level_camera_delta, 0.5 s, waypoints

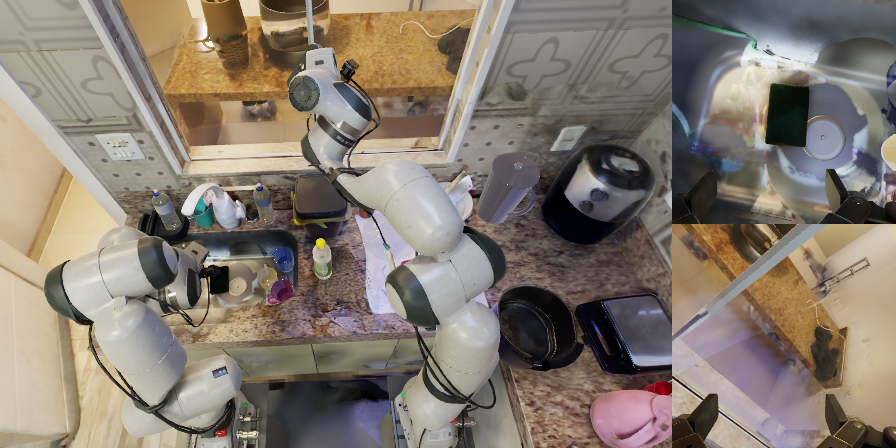R 12 669 895, 23 55 81, 60 -73 33, 89. L -501 1246 576, -7 96 29, 97 0 26, 89. Camera 1456, -1 84 54, 100 1 0

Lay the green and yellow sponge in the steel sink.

R499498503500499500500 L500479493501498501499
